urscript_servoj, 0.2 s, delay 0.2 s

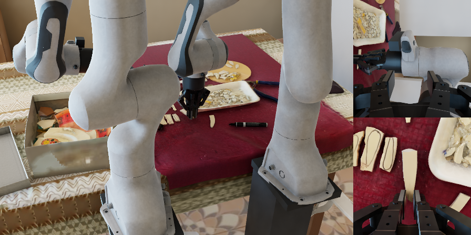R joints 62 9 -29 -159 26 166 -51, 333 -56 41, -1 3 -100, 24 -97 -3, 10. L joints 13 2 13 -147 -63 86 17, 367 146 254, -1 -98 -17, 0 -17 98, 42. Camera -778 377 807, 79 -27 -55, -32 -95 0
servoj([1.0785, 0.1627, -0.5040, -2.7699, 0.4593, 2.8912, -0.8944]) # right
rq_move(225) # right
servoj([0.2205, 0.0333, 0.2190, -2.5702, -1.1065, 1.4994, 0.3035]) # left
rq_move(129) # left

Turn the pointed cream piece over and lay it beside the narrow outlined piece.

servoj([1.0424, 0.2401, -0.4368, -2.7505, 0.5349, 2.9429, -0.9282]) # right
rq_move(254) # right
servoj([0.2227, 0.0333, 0.2174, -2.5702, -1.1065, 1.4994, 0.3035]) # left
